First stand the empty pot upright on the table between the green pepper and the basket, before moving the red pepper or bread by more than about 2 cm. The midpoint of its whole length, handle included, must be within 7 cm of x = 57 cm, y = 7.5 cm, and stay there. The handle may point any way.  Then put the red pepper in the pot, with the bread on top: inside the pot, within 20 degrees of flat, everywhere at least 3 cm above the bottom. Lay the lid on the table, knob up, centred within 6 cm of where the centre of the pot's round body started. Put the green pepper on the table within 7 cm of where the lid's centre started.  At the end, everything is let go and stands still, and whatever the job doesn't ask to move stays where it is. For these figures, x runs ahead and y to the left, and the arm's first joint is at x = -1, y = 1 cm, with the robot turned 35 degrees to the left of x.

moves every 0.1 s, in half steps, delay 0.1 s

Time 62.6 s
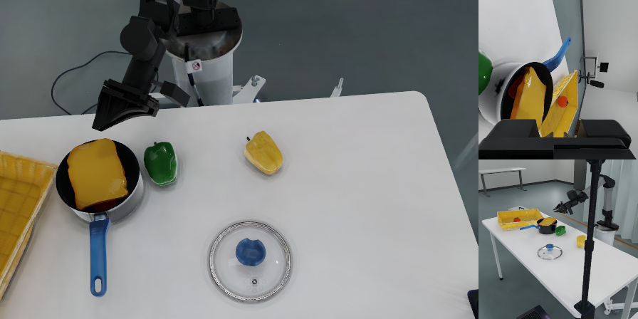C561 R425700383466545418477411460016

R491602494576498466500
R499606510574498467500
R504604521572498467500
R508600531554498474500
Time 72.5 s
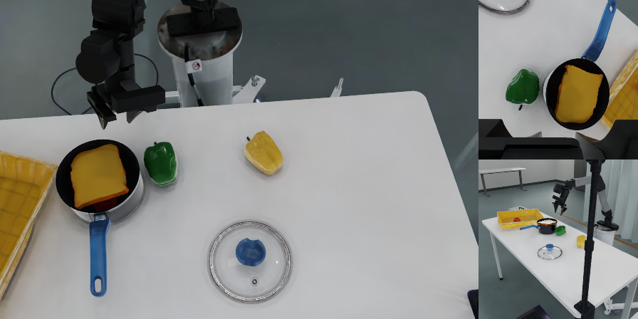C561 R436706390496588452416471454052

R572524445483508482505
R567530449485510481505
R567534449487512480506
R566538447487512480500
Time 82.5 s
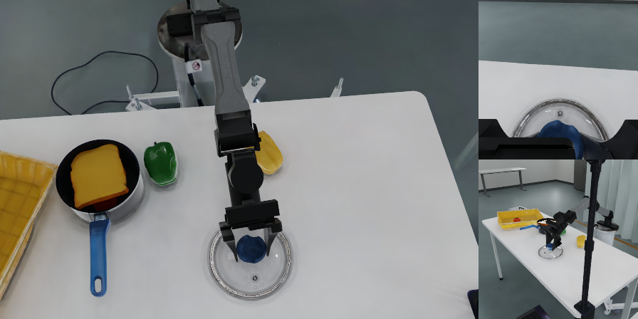C561 R506735328516553417402501481058

R506426491489500498490
R502426489489500498490
R501424487486500497490
R502424484484500498490
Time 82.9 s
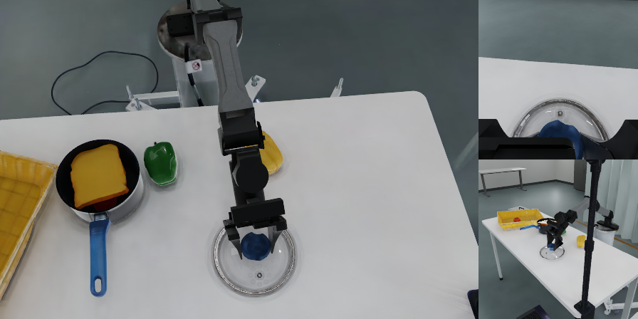C561 R508735329517555418402501480057

R503432486486500497490
R502438489486500497490
R502446492489500498490
R501462494492500498490
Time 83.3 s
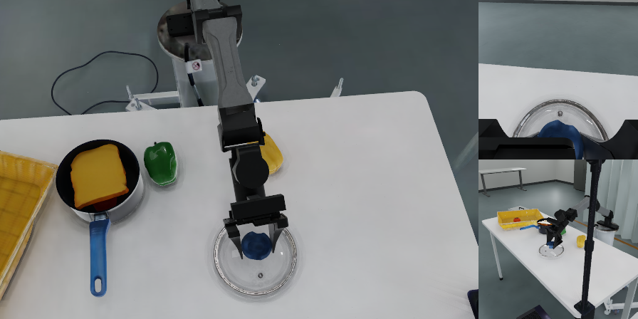C561 R508730328517552416402501480057

R499486496
R501508497
R499520498
R502520499
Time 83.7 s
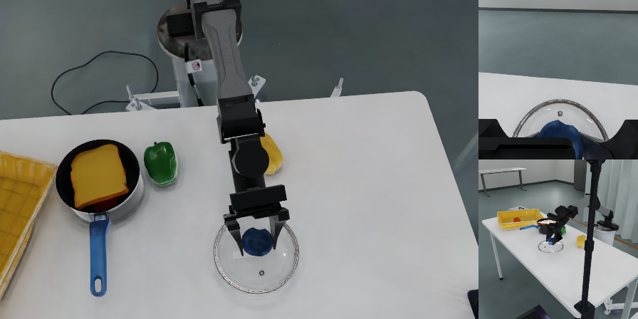C561 R508724327518548414402501480057

R500520500
R502518499
R500520500
R500520500
R500520500
R499520503
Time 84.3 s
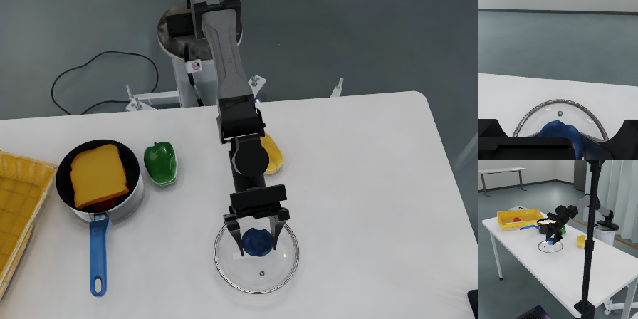C561 R508723327518547414402501480057

R499522503
R499520503
R499520503
R499522503
R499520503
R499516503
R499510503
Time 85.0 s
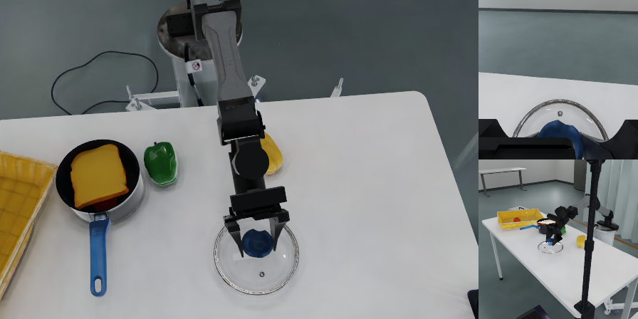C561 R508725327518548414402501480057

hold
R525484509500496500490
R552468516500492500490
R543466515500492500490
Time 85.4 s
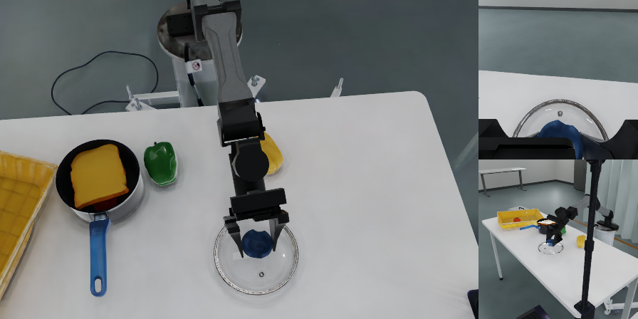C561 R509726327518549415402501480057

R562474521500490500490
R570480526497488499490
R574484528497488499490
R578486530497486499490
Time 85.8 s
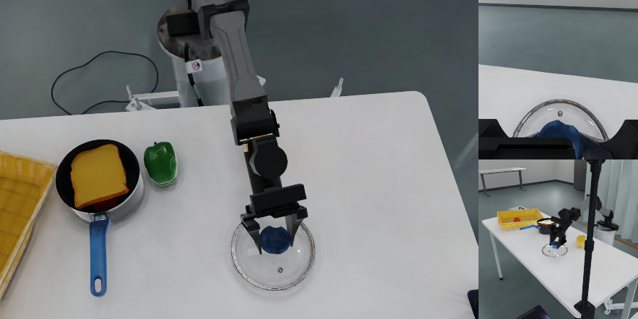C561 R519729330523550417403501474057

R580466526493486497490
R580448519488486496490
R579444517487486494490
R579442517487488494490
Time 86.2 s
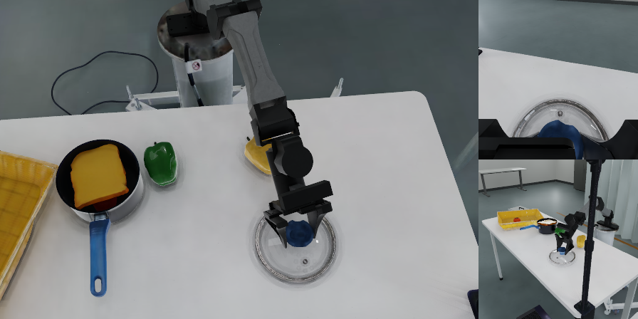C561 R531734336529553420406501467057

R580438519487486494490
R581438518488486496490
R583442520489486495490
R583442520489486495490
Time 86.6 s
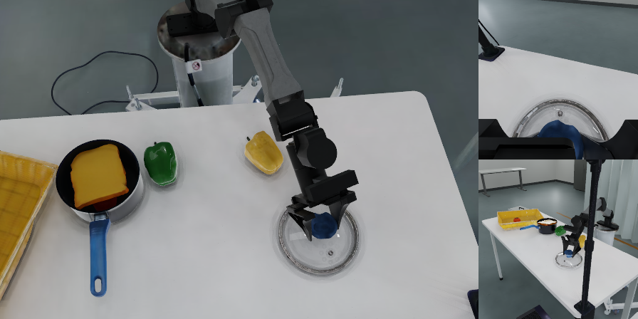C561 R544734341535552422409501459057

R578452516489488495490
R568466512492490496490
R550480507495492496490
R533500502496496498490
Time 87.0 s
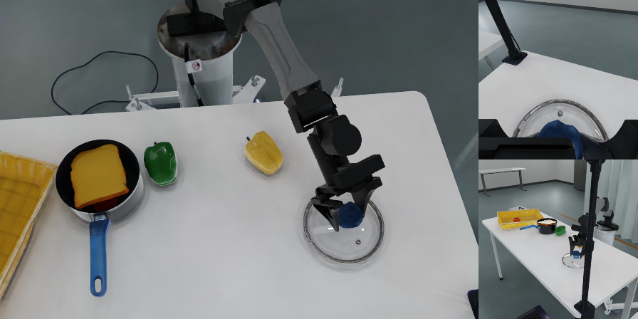C561 R557730344542549423412501452057

R520512501
R509512496
R506510494496500498490
R504510495
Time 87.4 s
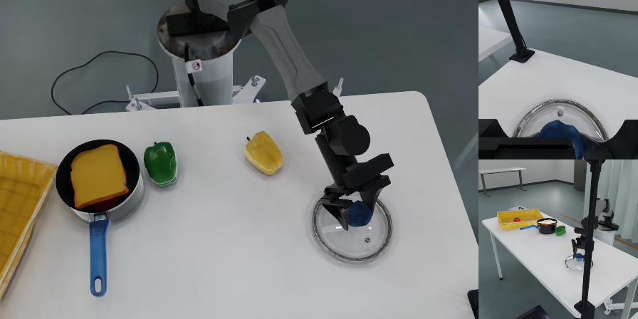C561 R561733346544549424413501450057

R502512496
R502516496
R502512496
R502512496
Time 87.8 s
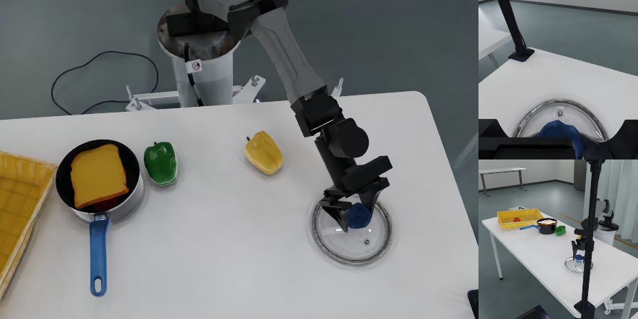C561 R561735345544548424413501450057

R501510497
R501504497
R501504497
R500504500
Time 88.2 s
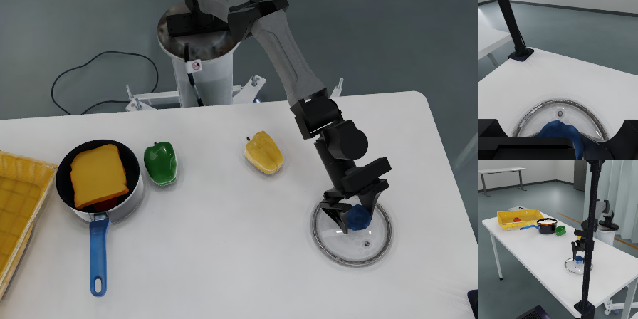C561 R561737345544547424413501450057

R500504500
R500504500500500500517
R498504501500500500517
R498504501500500500517
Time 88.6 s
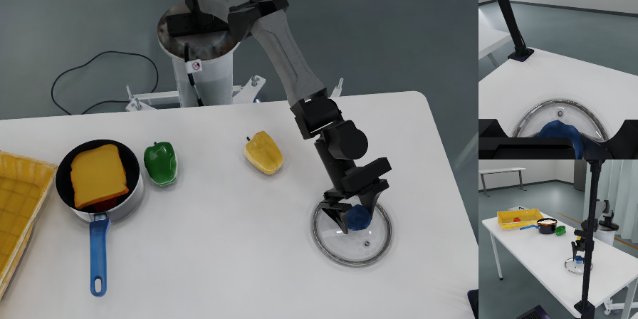C561 R561736345544547423413501450065

R496510505
R495518511508500504500
R495518511508500504500
R495516511508500504500
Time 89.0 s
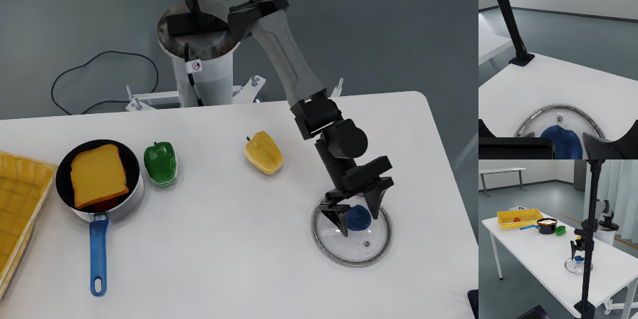C561 R562735344545544422413501450074

R494516509508500504500
R494514509507500503500
R496510505
R499506503
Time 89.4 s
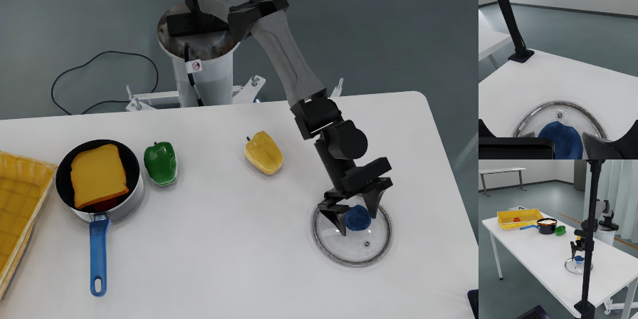C561 R561736345544546423413501450074

hold
hold
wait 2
R493456512
R487412523
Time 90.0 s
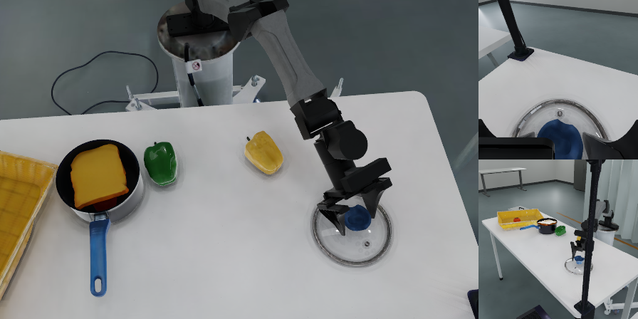C561 R561737345544547424413501450074

R470374539
R460330545493502497500
R470346527489502495500
R458374523487504494500
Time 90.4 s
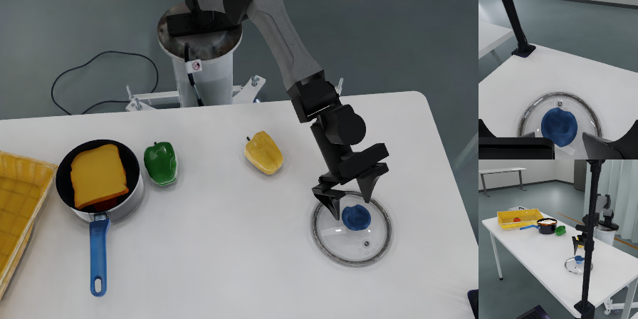C561 R557727352543552426413501450074

R442418524489506495500
R419464534494510499500
R414470526491510497500
R417454516484510494500
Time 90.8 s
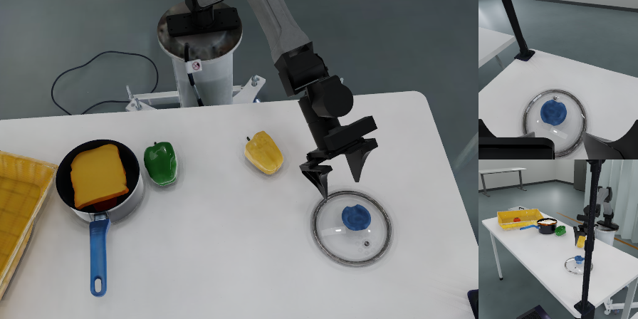C561 R548721359541553425412501453074

R425434509477510491500
R430420506473510489500
R431418508473508489500
R429424509475508491500
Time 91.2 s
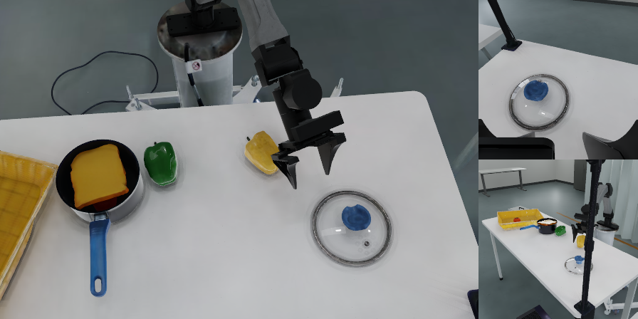C561 R535722365536553423409501458074

R427430510476508492500
R427438513477508494500
R428442514477506494500
R429442516477506494500
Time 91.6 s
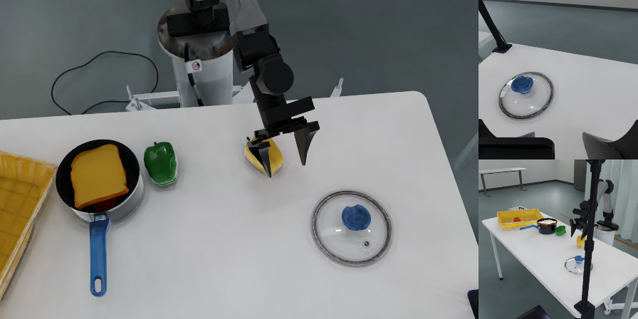C561 R522720370531550419407501464074

R429442516477506494500
R429442516478506496500
R429444516478504496500
R429448516478504496500
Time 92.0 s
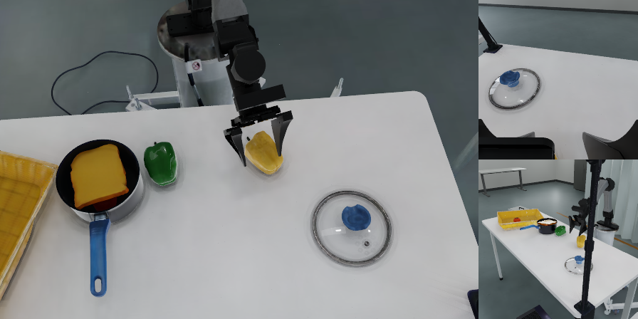C561 R510719376528548417405502469074

R427452517479504497500
R428454519479504497500
R429456520479504497500
R429456520480504499500
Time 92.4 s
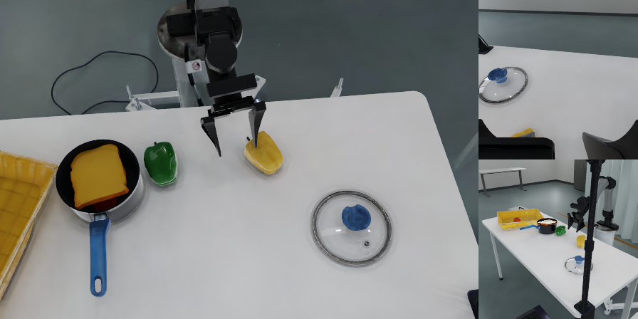C561 R497719381524546414403502474074

R429458520480504499500
R429460520480504499500
R429464523480502499500
R429466523481502501500
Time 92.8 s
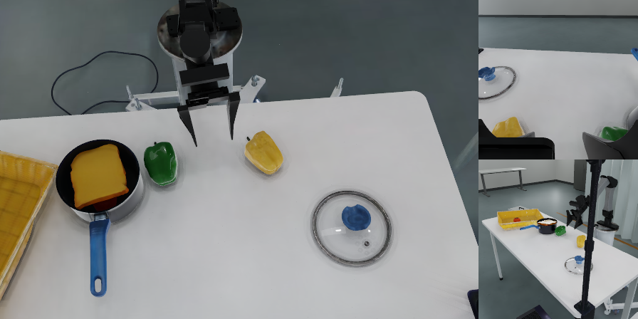C561 R484719386519543412402503480074

R431468522479502502500
R428468521479502502500
R429470523481502503500
R432470521481502503500
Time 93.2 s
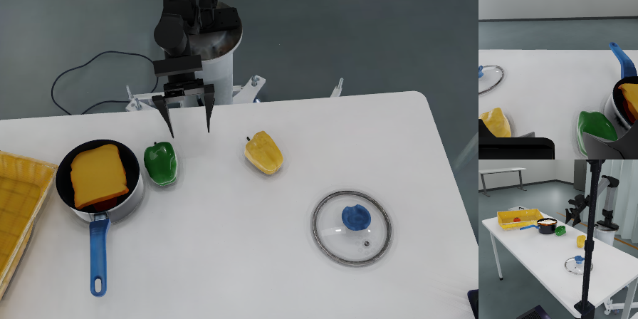C561 R471720392515541410401504485074

R454468511482498505500
R464470507482496505500
R470472505482496505500
R467474508482498505500
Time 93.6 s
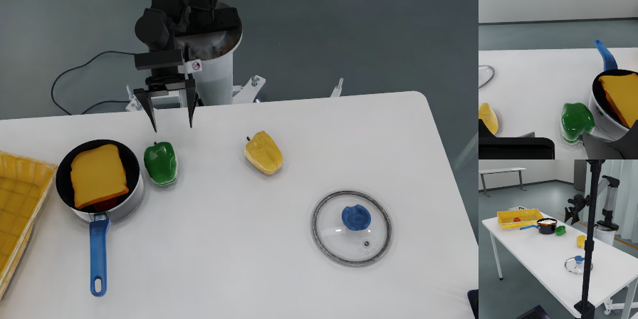C561 R463721396513540409401505488074

R470472505484498506500
R474468500483498507500
R479466497483498507500
R482468498484498506500
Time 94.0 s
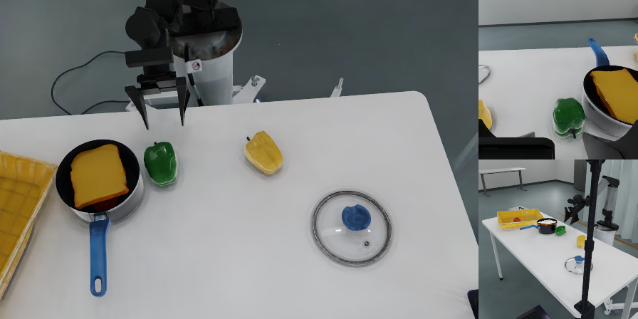C561 R458722398512538408401505489074

R483470499484498506500
R480470499486498507500
R481472501486498507500
R486470497486498507500
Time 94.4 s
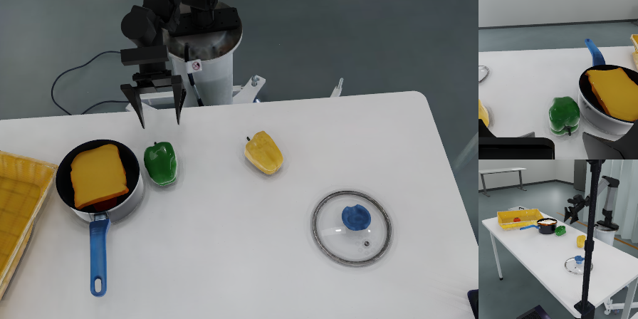C561 R456723399511537408401505490074

R492470496487498506500
R496470493487498506500
R494468492487498506500
R494468492487498506500
R496470493487498506500
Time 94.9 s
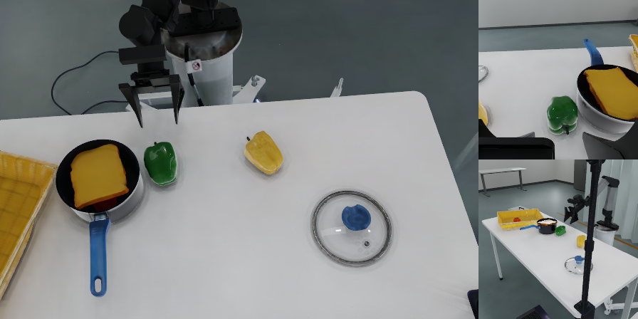C561 R455723399511537408401505490074

R494472494490498507500
R495480496492498506500
R498490497
hold
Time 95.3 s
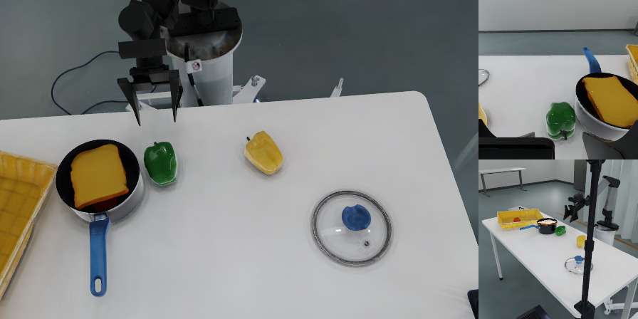C561 R454719398511532406401502489074

hold
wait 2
R502510477
R502516453
R502524431
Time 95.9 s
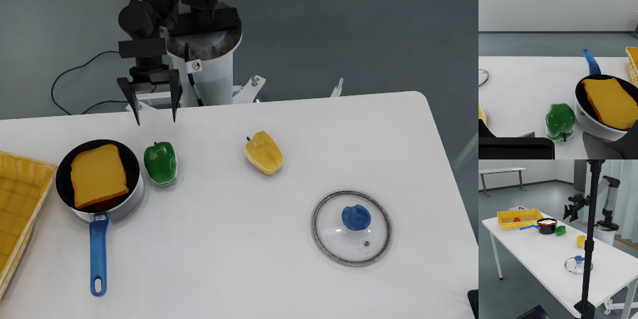C561 R454719397511532406401501488074

R501520418
R497522420497506499500
R493524428496508501500
R492520448496508501500
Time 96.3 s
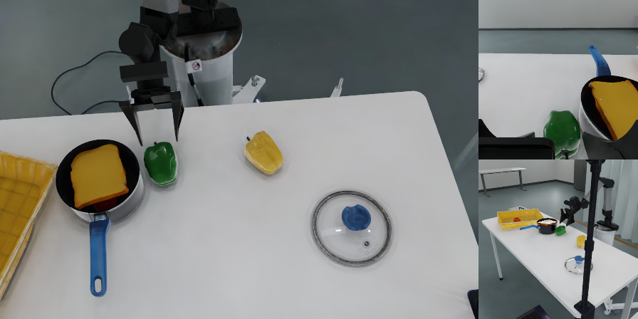C561 R456725387514534407401502486074

R493524461497508499500
R494520466496506501500
R494520466496506501500
R496516472
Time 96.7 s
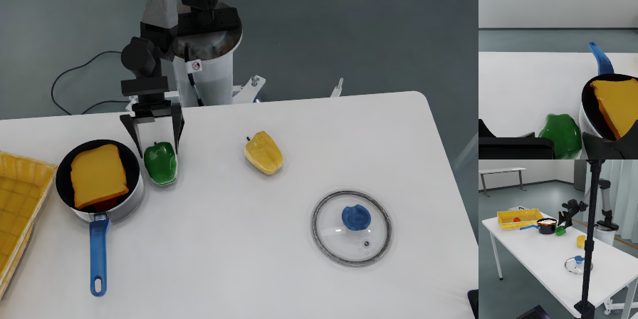C561 R455730383513534407401502487074

R497512473
R497510473
R498512475
R497516478
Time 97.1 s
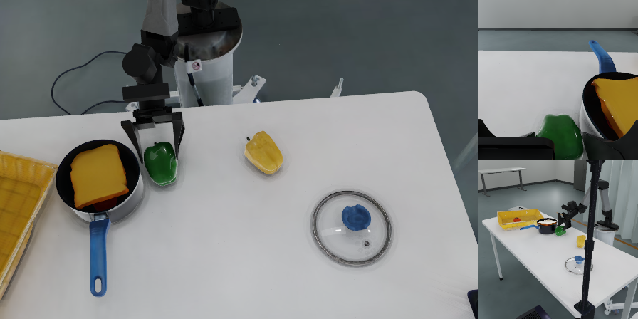C561 R455733382512533406401501487074

R498516479
R497516478
R498512479
R498506482
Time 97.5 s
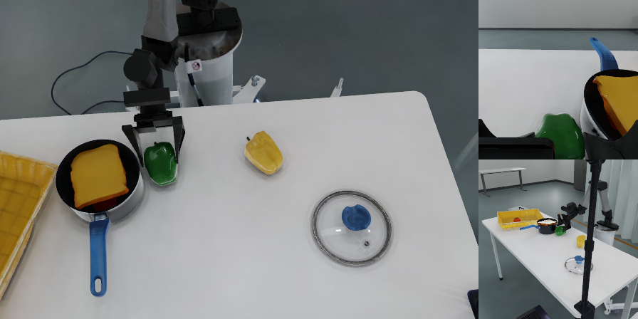C561 R455735381512533406401501488074

R497502485
R497500485
R497502485
R498504487
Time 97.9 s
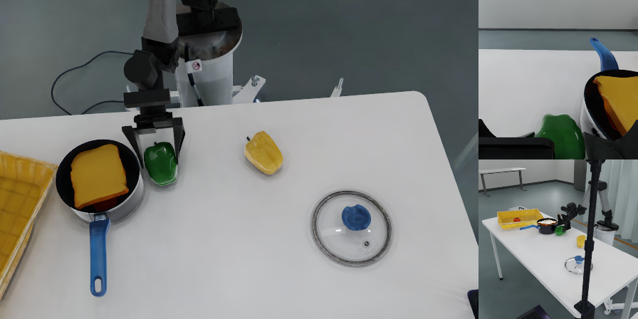C561 R455735380512532406401501488074

R499504488
R499504496
R499504498
hold
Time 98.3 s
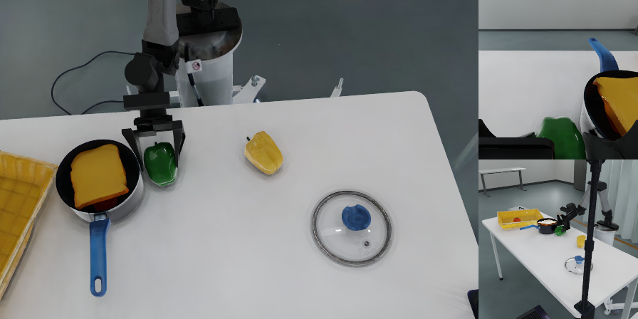C561 R455736379511532406401501489074

hold
hold
hold
R500500500500498500460
R500500500500498500460
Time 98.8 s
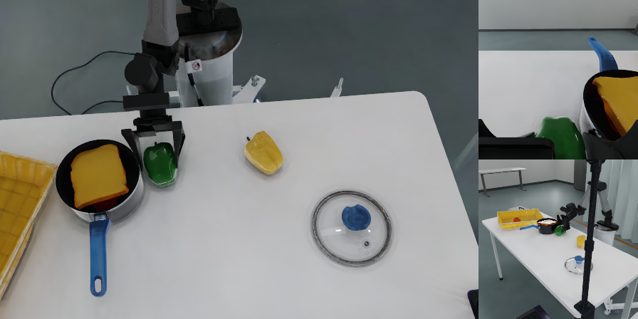C561 R455736378510532406401501490070

R500500500500498500460
R500500500500498500460
R500500500500500500460
R500500500500500500460
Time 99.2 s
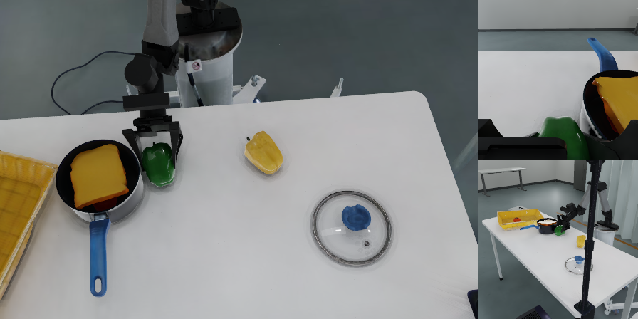C561 R455736378510532406401501490064

R503486501
R506472501
R512450499
R515430497
R522422490
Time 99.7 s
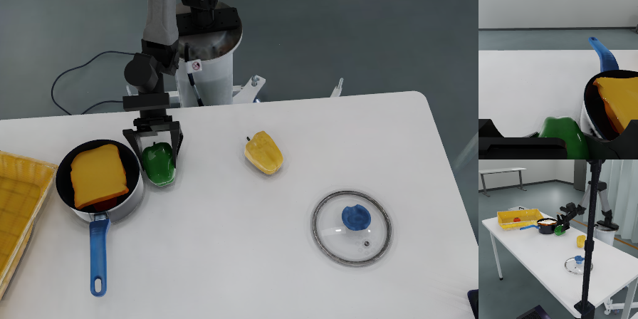C561 R456734378511533406401502489064

R523430487
R516462494
R507486507506502498490
R502498513508502497490
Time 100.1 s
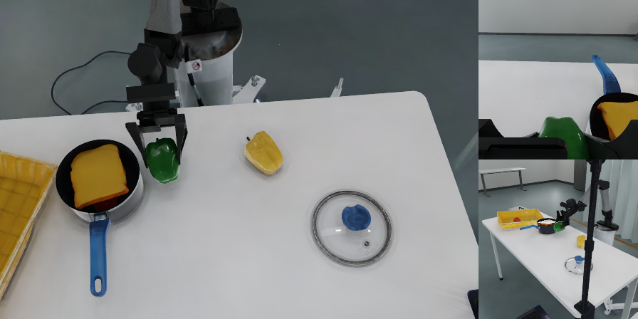C561 R459725375512530405401500487064

R499494510
R500488507
R499484506
R499482503
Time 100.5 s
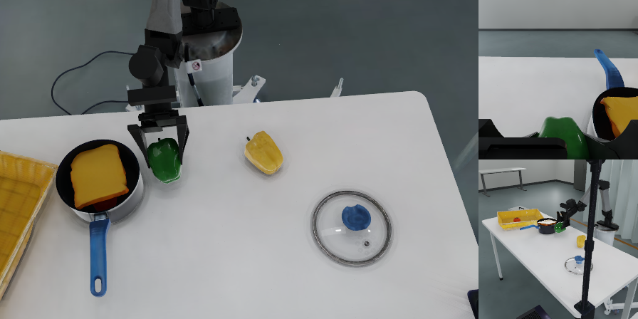C561 R460727376513534407401502487064

R498482501
R498490501
hold
hold
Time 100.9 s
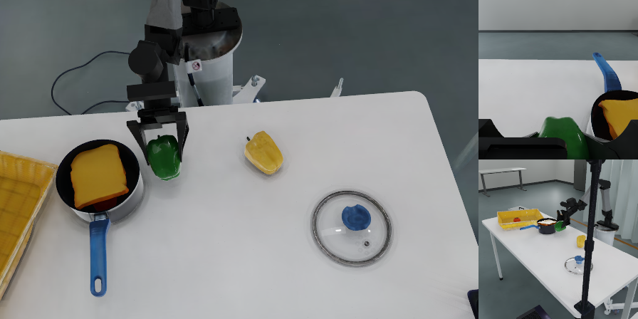C561 R460724376512532406401502488064

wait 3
R517502479
R537502458
R548502439
R563516432502498499490
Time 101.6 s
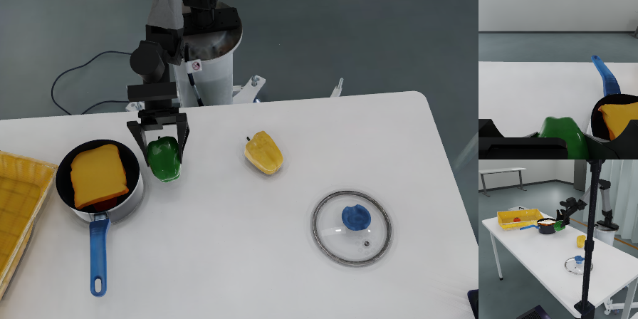C561 R462721372511531406401501489063

R560532439506498498490
R551540442509500499490
R548536442509502499490
R548532439507502500490
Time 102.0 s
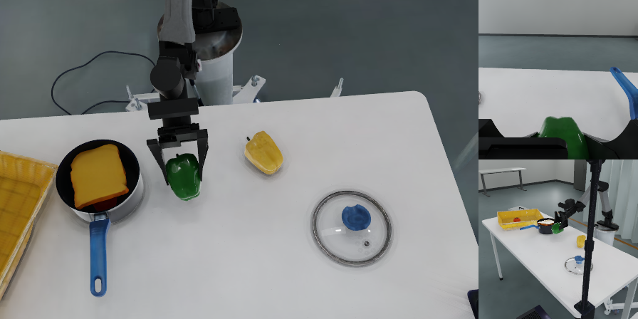C561 R472721361514529405401501485063

R554532440507500500490
R554536440509500499490
R553540443510500501490
R552542444510500501490
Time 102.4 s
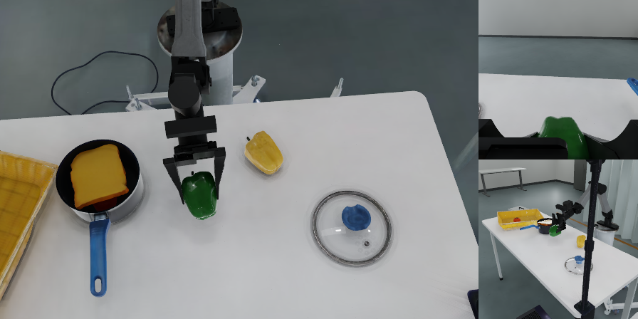C561 R481720350515528405401500484063

R553544443510500501490
R553546443512500499490
R553548443512500499490
R555550445512500499490
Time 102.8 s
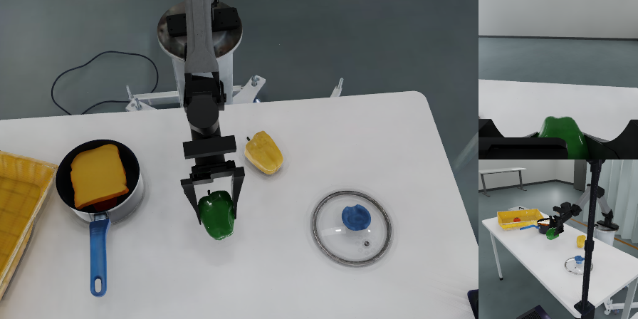C561 R490719339516528405401501483063

R556552446513500501490
R556554446513500501490
R553562450513500501490
R546570457513500501490
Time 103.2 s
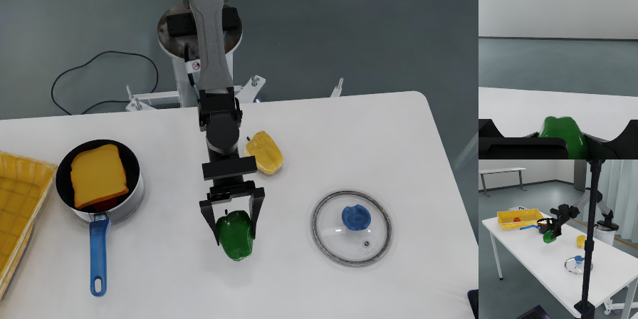C561 R499718329517527405402501482063

R533574471514500503490
R521586484514500503490
R513588494514500503490
R511584495511500502490
